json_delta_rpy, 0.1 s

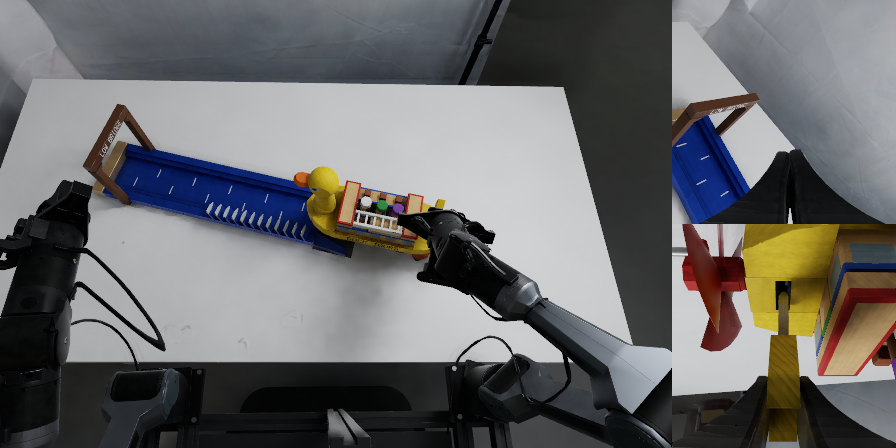R 294 -210 157, 62 -13 -77, 22 98 1, 14. L 246 349 356, 93 22 -31, 37 -65 67, 0. Camera -6 2 851, 38 -2 -92, -1 -100 2

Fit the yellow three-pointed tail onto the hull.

{"right": {"position": {"x": -0.3, "y": -0.7, "z": -0.8}, "rotation": {"roll": -0.2, "pitch": 0.1, "yaw": -0.2}, "grip": 0.00}}
